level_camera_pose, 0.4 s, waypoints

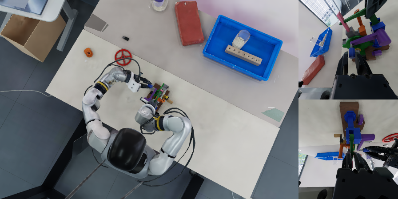R 27 1317 223, 32 79 53, -84 -2 53, 7. L -1 1348 307, 89 41 -21, -43 54 -72, 15. Camera 1468, 0 98 17, 100 0 0
R507829306532579553416498553007 L500837327589541479457554428015

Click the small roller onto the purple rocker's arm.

R507829306532579553415498553000 L499838327588542479457554427000
